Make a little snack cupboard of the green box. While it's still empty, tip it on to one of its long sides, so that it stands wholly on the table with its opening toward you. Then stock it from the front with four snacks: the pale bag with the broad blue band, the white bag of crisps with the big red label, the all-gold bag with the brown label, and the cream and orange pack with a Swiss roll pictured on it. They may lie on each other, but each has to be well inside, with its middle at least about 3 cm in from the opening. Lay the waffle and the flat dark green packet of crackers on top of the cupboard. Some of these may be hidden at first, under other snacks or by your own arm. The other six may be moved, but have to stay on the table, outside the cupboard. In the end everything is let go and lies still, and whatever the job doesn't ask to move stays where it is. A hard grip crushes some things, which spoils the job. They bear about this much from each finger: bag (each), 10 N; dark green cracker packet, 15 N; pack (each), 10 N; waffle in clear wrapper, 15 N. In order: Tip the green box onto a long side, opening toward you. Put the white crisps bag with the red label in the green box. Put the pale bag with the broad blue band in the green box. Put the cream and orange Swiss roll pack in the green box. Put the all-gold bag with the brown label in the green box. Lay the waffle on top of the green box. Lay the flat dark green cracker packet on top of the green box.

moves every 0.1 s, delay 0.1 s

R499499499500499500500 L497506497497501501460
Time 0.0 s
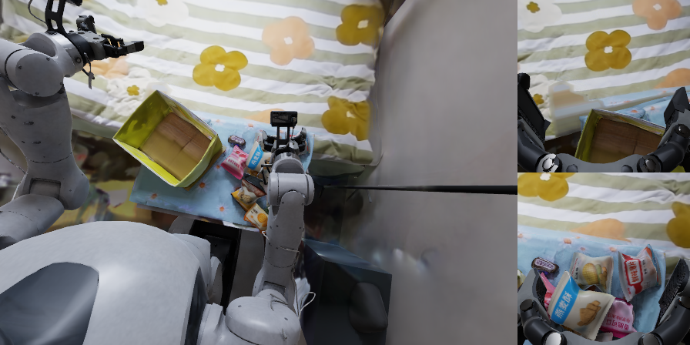C581 R517661310501560580600500499121e510654188 L408622360527557578595498468121e363637258

R499498498499498500500 L494512495494502502460
R498496496499495499500 L485525490488503505462
R497493496499494499500 L479535485483505507481e468486504
R496490493498491499500 L474541483480506509493e447472506
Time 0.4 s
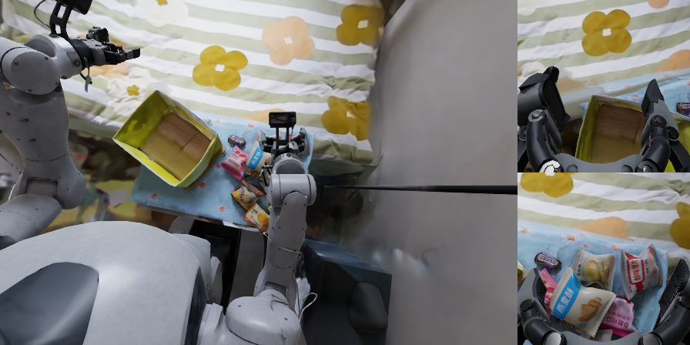C581 R515661308497561579600500505121e512654188 L405630356528568568593497464075e359635258

R494488492497489499500 L470544482479506511500
R496486491497488498500 L470545481479506511500
R495485491498487498500e530492504 L471545481479506510500
R496486491498489498500e535489502 L471545481479506511500e473461511
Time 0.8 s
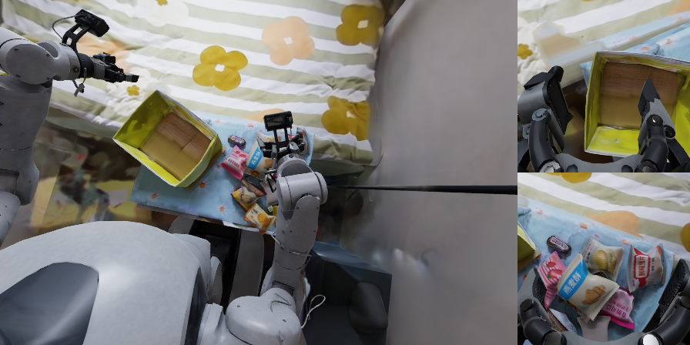C581 R512657304483565574598500522121e518653189 L395648347524588540589496455071e341623261

R497488491497489497500 L471545481478506511500e481462514
R497489493498491498500 L470543482479506510500
R498490495499492499500e531486502 L471541483480505510500
R498492496498493499500e535482499 L478538486484504508500
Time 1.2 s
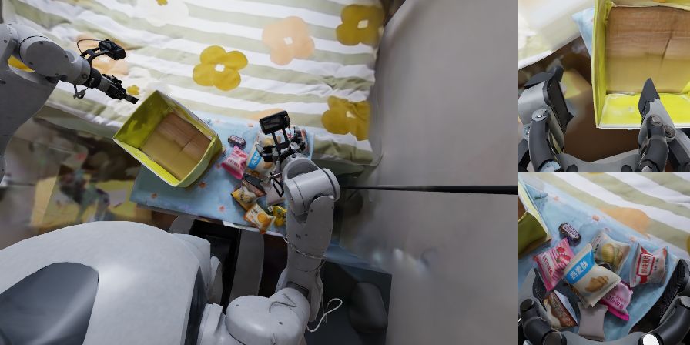C581 R509652301473567569593500536121e528649190 L385667338515599508585492448071e335610266

R502496496498495497500 L482533490488503507500
R501497498499497498500 L492524494493502503500
R500498499e522485497 L497515499
Re520486496 L500507501e500493503
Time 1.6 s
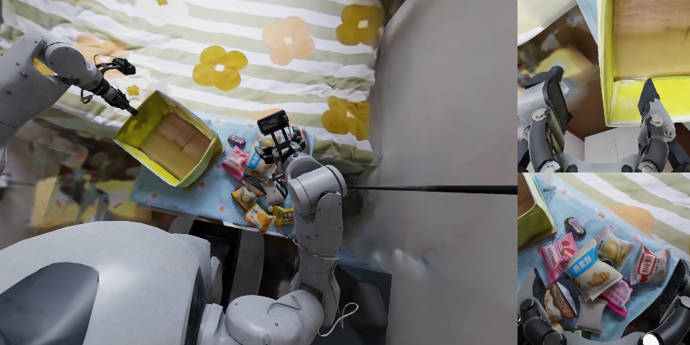C581 R508650299469569566591500542121e537645191 L379678334508600494584490446071e337607270

R502501498 L500503499e499492503
L497499501
hold
hold
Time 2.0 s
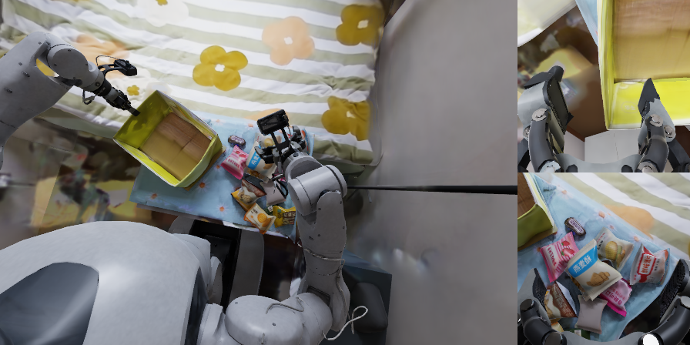C581 R509650299470569565591499542121e541642190 L379680334508599493584490446071e337605270

hold
R499501496500498500500 L500504500
R499502493499496500500 L500508499
R498505484498492499500e519482485 L500517498
R498507477498489498500e524476479 L502524497e504498504
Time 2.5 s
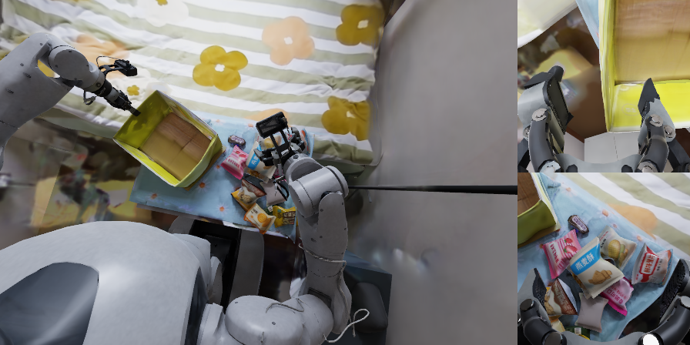C581 R508651297466569564588500547121e542640188 L379681335508600494584490446071e337605270

R499510472497487496500 L502527495e505498505
R498510471497487497500 L500525497
R498508476497490498500 L501521498
R498507481497492499500e514480486 L502519496
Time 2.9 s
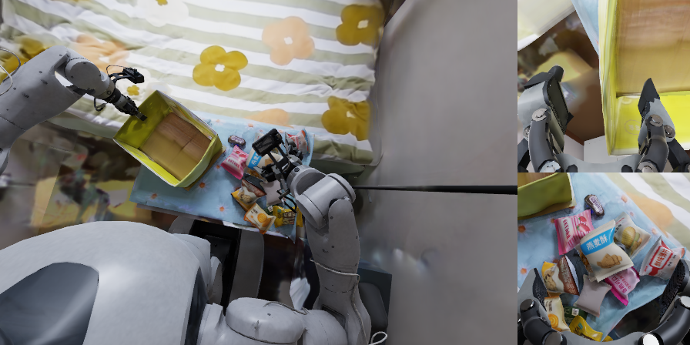C581 R506654286458573554578499562121e549633180 L380691334508600494584490447071e339606271

R499505487499494499500e514481491 L501514497
R501504491499496498500 L501509497
R500502496 L501505498e502496504
L501503499e501495504
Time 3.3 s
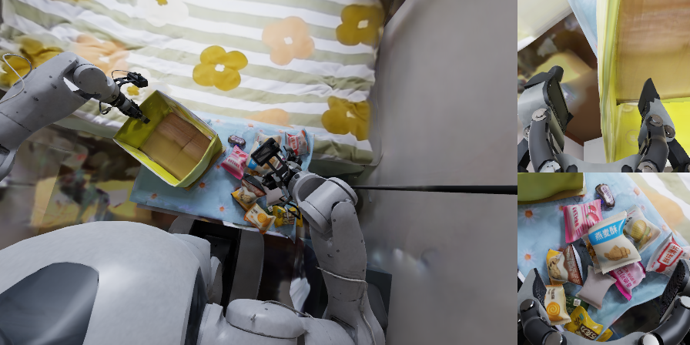C581 R506655282455574550574499568121e552628177 L380696333508599493584490446071e340608272

L498500501
L498499501
hold
hold
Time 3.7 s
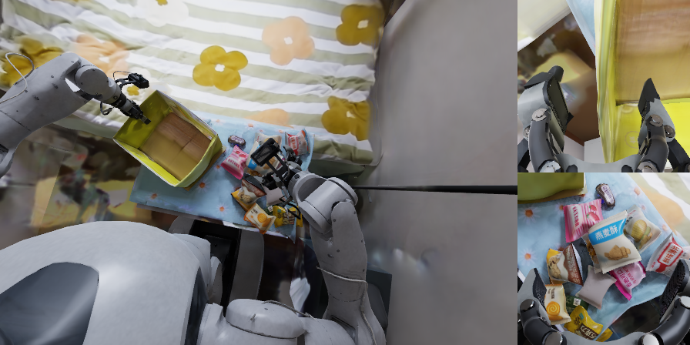C581 R506655282455574550573499568121e552628177 L380696333508599493584490446071e340606272

hold
hold
R500501498 L500500500500500501460
R500501497 L500500500500500501460
R499502494499497500500 L501500499500501500460
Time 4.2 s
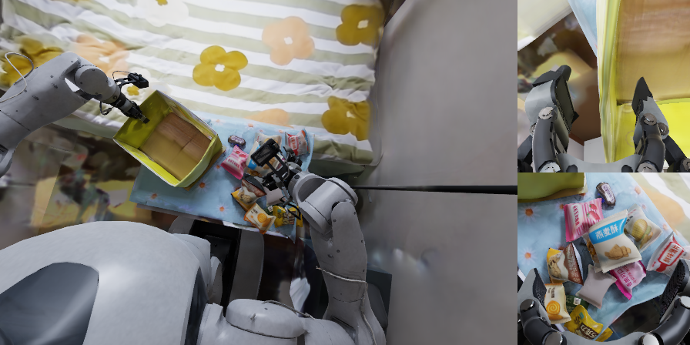C581 R506656281455574549573499568121e553627177 L380696333507600493584490446048e340606272

R498504491499496499500e504492494 L501500499500501500462
R499506487499495498500 L501500500500500500474
R498507484499494498500 L500501500500500500489e500494503
R497508482499493499500 L500495500500500500489e498490503
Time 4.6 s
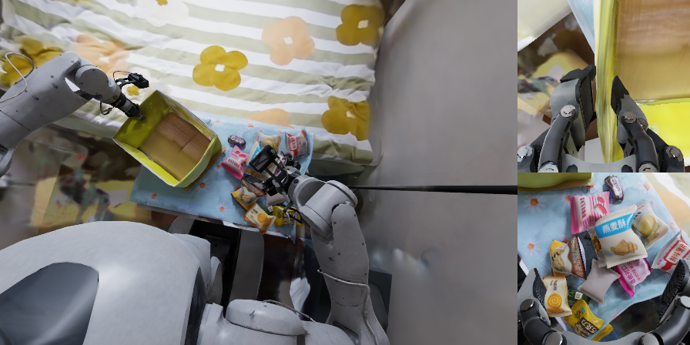C581 R505657277453576545568499573121e553625174 L380696333507600493584490446013e340606272

R496508481499493499500 L499490500500500500489
R496508482498494499500 L499475499507498497490
R496507484499494499500 L500463498513496495490
R497506487499495499500 L500460496517496493490
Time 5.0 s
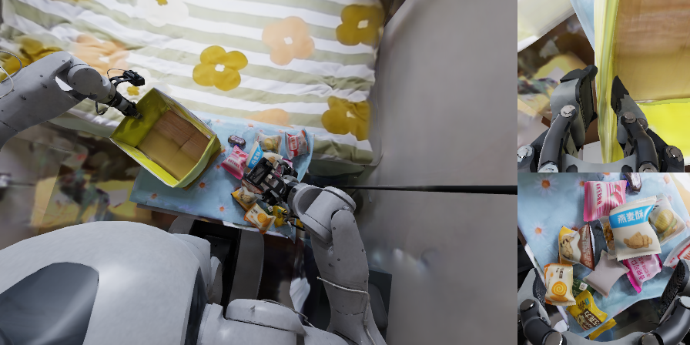C581 R504661269450577539560499580121e553624170 L380690333509600500585492448013e335601269

R498505489499496499500e502492494 L501463494519496491490
R499504491499497499500e503491495 L499469492520495491490
R500503492499497499500 L498473491520495492490
R499502495 L499478489519495492490
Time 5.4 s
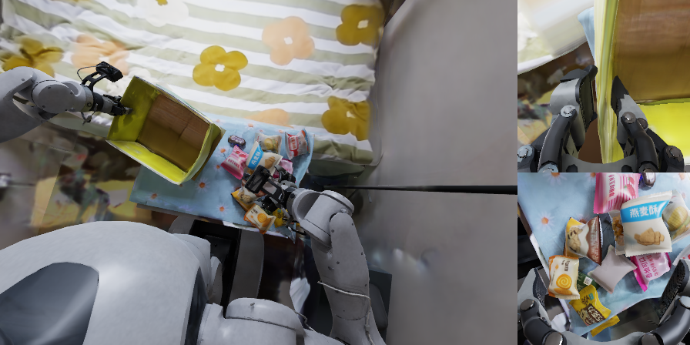C581 R503663264449579534555500583121e553621168 L380674332520592534589497454013e319592253

R499501497 L500482490519495492490
L500487489519495492490
Re504493500 L500491488519495492490
Re506492501 L500497487518495492490
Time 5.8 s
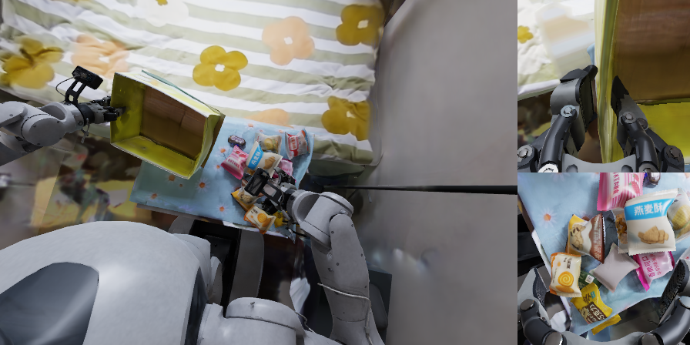C581 R503663263448579534555500584121e553621167 L380667330526577558592499460013e312586242

L501501487518495492490
L502506488518495492490
L503510489518495492490
L504515489518496492490
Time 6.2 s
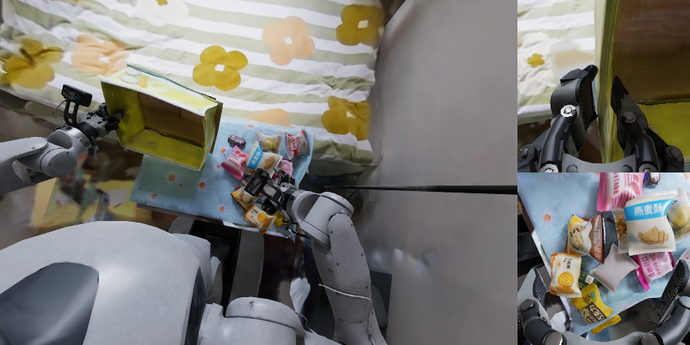C581 R503663263448579534555500584121e554619167 L380666328528552581595500468013e311586238

L504519490518495492490
Re506492502 L504525491518495492490
Re506492502 L506528492518495492490
L505532493517494492490
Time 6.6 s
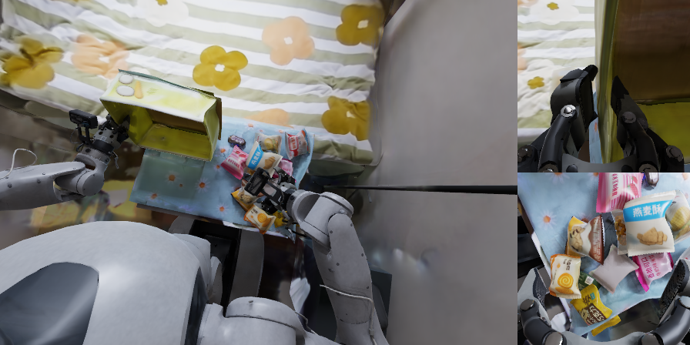C581 R503663264448579534555500584121e555618167 L381673326526523594597497474013e315600241

L506534494517495492490
L504526497511497495490e523544492
L501518499505498498490e514525492
L499508500
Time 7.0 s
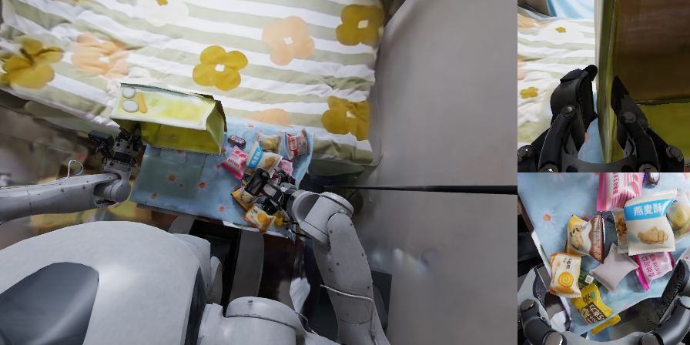C581 R503663263448579534555500584121e555617167 L383684324521502598597493479013e324619241

Re505493502 L500505499
Re505493502 L500502499
L500502499
L500502499
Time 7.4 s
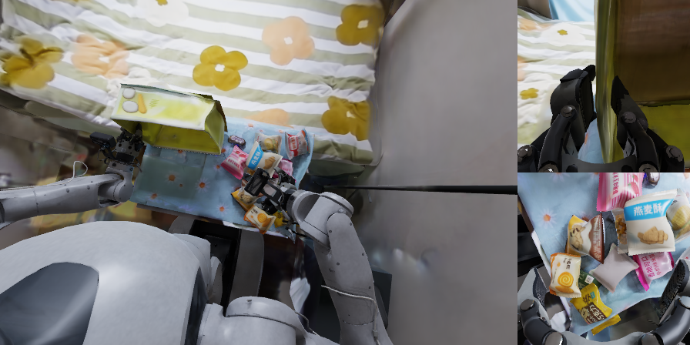C581 R503663263448579534555500584121e556616167 L383685324521500598598493479013e326621241

L500502499
L500502499
L500502499
L500502499
L500502499
L500502499
R504502505500497499500 L500502499499500500540
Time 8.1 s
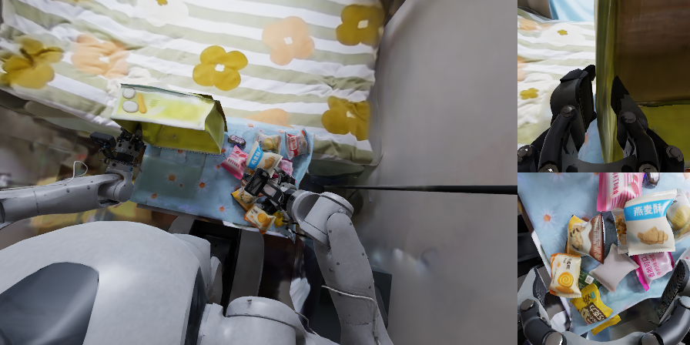C581 R503663263448579534555500584121e558615169 L383685324521500598598493479013e326621241

R508505510500494498500 L500502499499500500540
R518511522500489496500 L500501499500500500535
R525516531500485494500 L500500499500500500515
R536519539499483491500e518492557 L499500494
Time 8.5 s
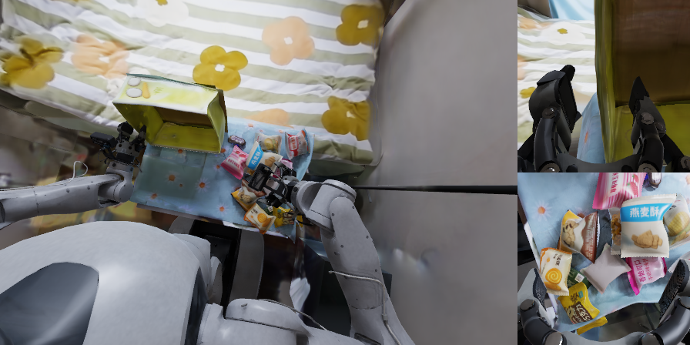C581 R506667269446580527544499590121e562612177 L383685324521501598598493480053e326621240

R538518544500482491500e511494561 L498500489
R543518549501482491500 L494500476
R530511537501486494500e515450560 L495500482
R543516541500482491500e509425579 L493502477
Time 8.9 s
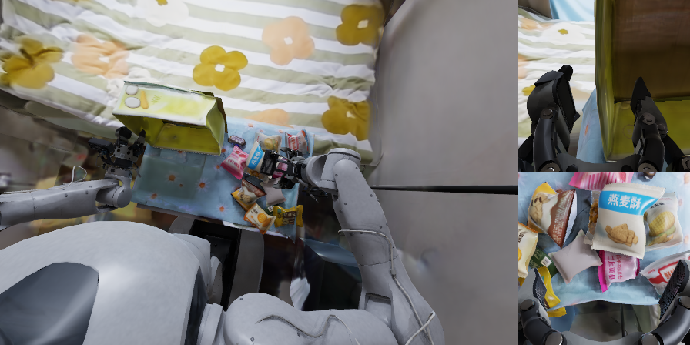C581 R513673280447583516525497597121e567608196 L382685318521500598598493479055e324620238

R559521549499477487500e497415599 L490498466500502500500
R574526558499472484500e480414617 L487501455499504501500
R593529566499468479500e465425626 L482498456500513501500e482479481
R614528572499464474500e447436631 L478494459501521502500e480471485
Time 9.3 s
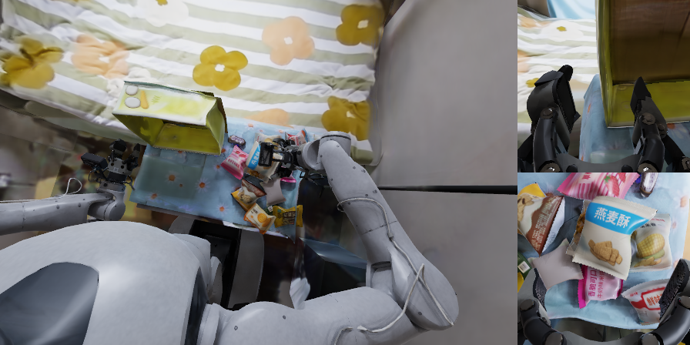C581 R509681290441580509510496599121e566601215 L379684304527500596596493473055e321616234

R623524572500464470500e431455626 L472494467502521504500
R621519570500464470500e413484617 L475493471502522504500
R600512558499469473500e416503594 L479494477501519504500
R574507546499474477500e421521570 L482495483501515503500
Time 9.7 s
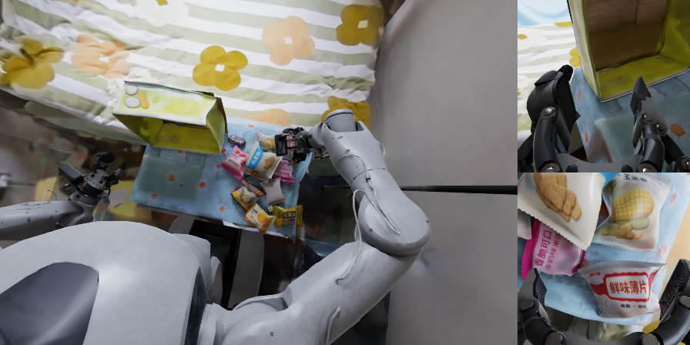C581 R527697304450587498487495599121e554596241 L371681289556499583583496444055e315606231

R543498535500481483500e440521545 L489496490502510501500
R514500520500489490500e463517523 L492498494501506501500
R499503508500497496500 L496498498
R498503500 L498498501
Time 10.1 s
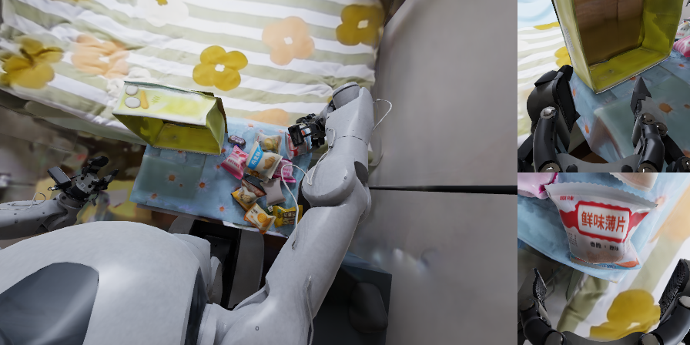C581 R542698314467594489468499595121e536601256 L367680285567499574574498433055e313603231

L499499502e499500495
Le499500495
hold
hold
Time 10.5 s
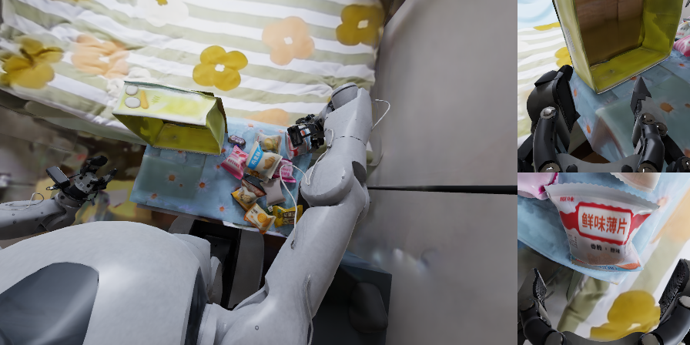C581 R542698314467594489468500595121e536602256 L366680285567499574574499433055e313602230

hold
hold
hold
hold
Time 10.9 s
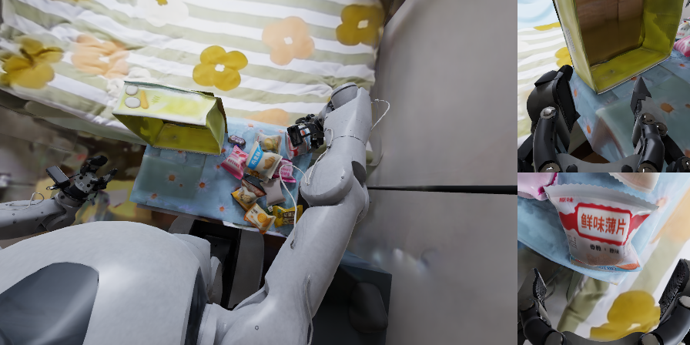C581 R541698314467594489468500595121e536602256 L366680285567499574574499433055e313602230

hold
R500503499
R499505499
R497507499
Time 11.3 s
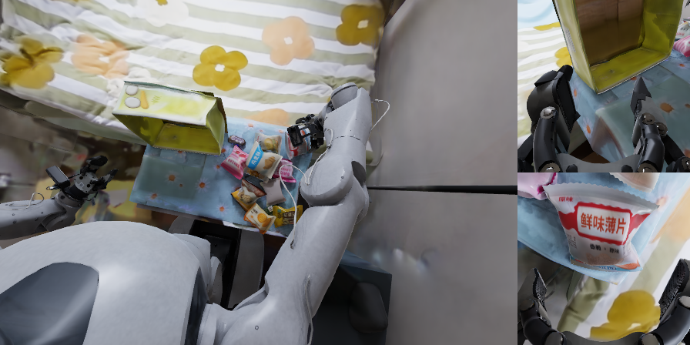C581 R542699314467594489468500595121e536602256 L366680285567499574574499433055e313602230

R496508499
R496508499
R497507499
R496507499
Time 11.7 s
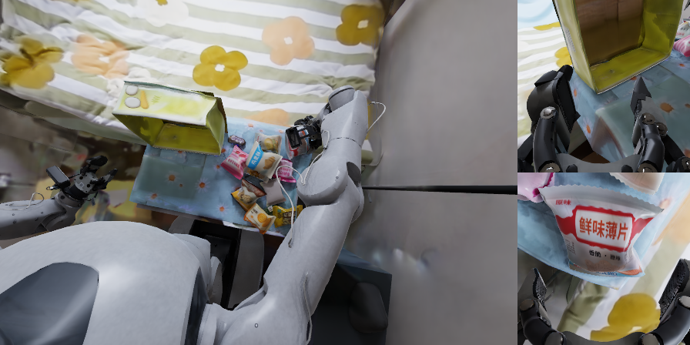C581 R541702314468594489468500595121e534605256 L366680285567499574574498433055e313602230

R496507499
R496507499
R496507499
R496507499
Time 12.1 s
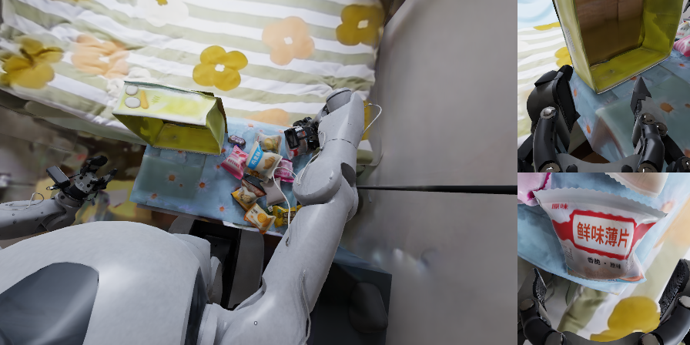C581 R540704313468594489468500595121e533607256 L366680285567499574574498433055e313602230

R496507498
R497508498
R497508499
R497508498
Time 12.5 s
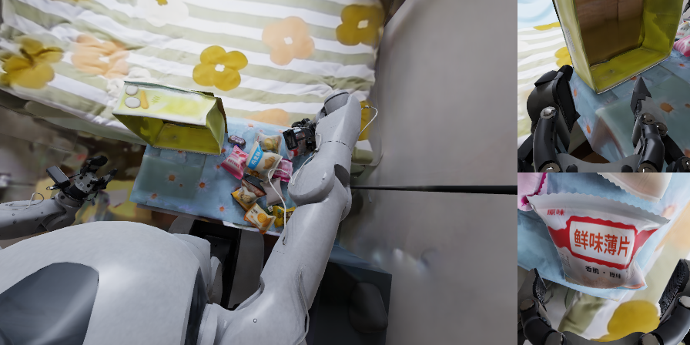C581 R539707313467594490469499595121e530610256 L366680285567499574574498433055e313602230

R497508498e495508499
R498508498
R497508498
R497507498
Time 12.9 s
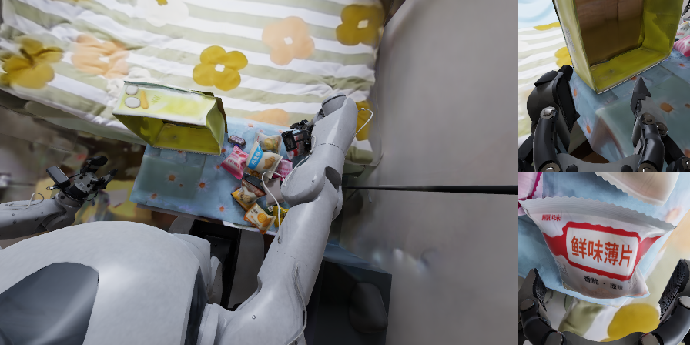C581 R538709313468594490469499595121e527614256 L366680285567499574574498433055e313602230

R497507499
R497508499
R497508499
R497507499
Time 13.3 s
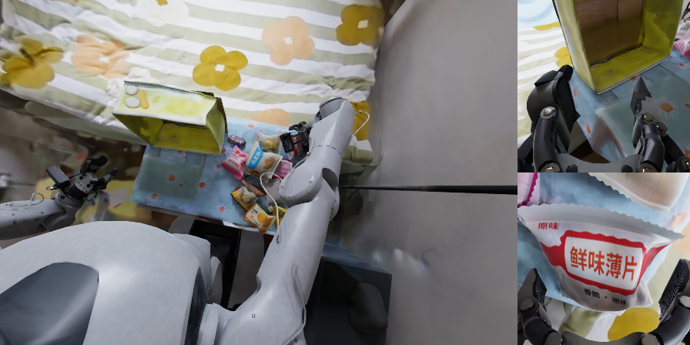C581 R537712312468594490469499595121e526616255 L366680285567499574574498433055e313602230

R497507500
R496507499501499500500
R497505499
R499502499
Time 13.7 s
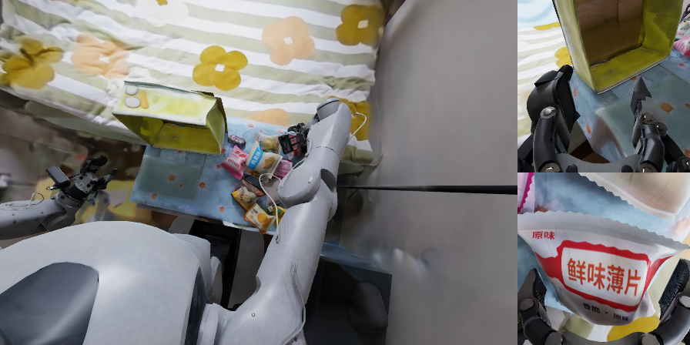C581 R536714312468594491468499595121e526617255 L366680285567499574574498433055e313602230

hold
hold
R500500500500500500495
R500500500500500500495
R500500500500500500494
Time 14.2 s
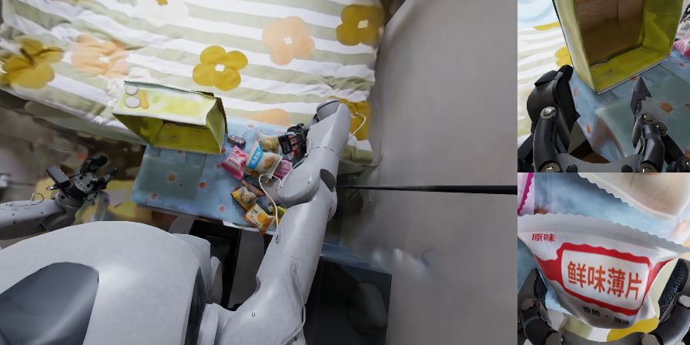C581 R536715312468594491468498595118e526617255 L366680285567499574574498433055e313602230

R500500500500500500494
R500500500500500500494
R500500500500500500494
R500500500500500500494
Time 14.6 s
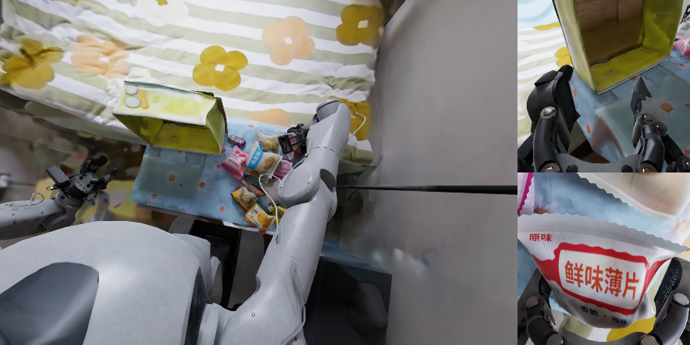C581 R536715312468594491468498595111e526617255 L366680285567499574574498433055e313602230

R500500499500500500494
R500501499500500500494
R500501500500500500494
R500500500500500500494
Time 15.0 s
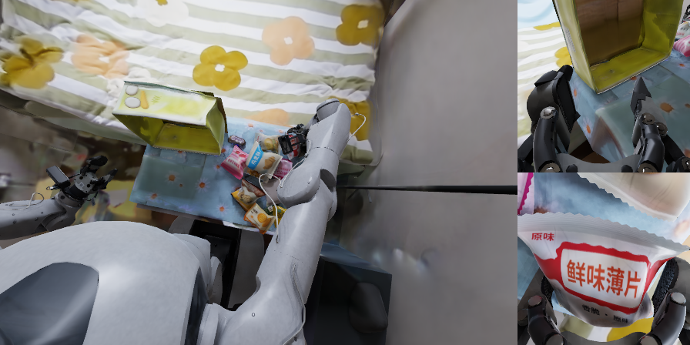C581 R536715312468594491468498595106e526617255 L366680285567499574574498433055e313602230

R500500500500500500495
R500500500500500500507
R500496500
R501492500
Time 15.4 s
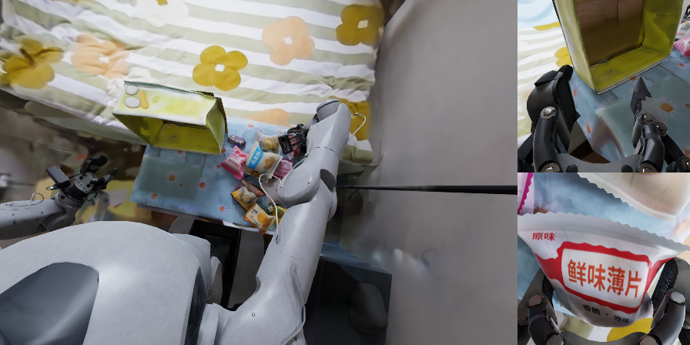C581 R536715312468594491468498595105e527616255 L366680285567499574574498433055e313602230

R502483501
R505475501e541450500
R502468502e532458497
R504472503
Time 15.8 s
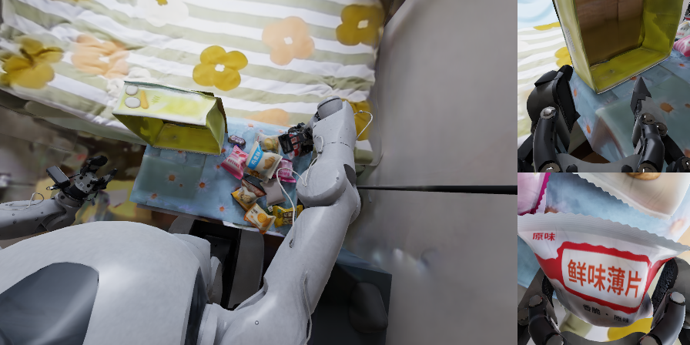C581 R536709311469594490467499595105e535606255 L366680285567499574574498433055e313602230

R503482502
R503488502
R502494501
R502497501
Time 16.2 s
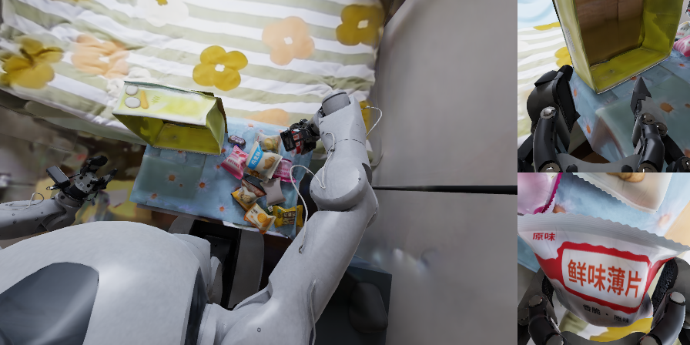C581 R536703312468594491468498595105e540599254 L366680285567499574574498433055e313602230

R502499500
R502499501
R502498501
hold
hold
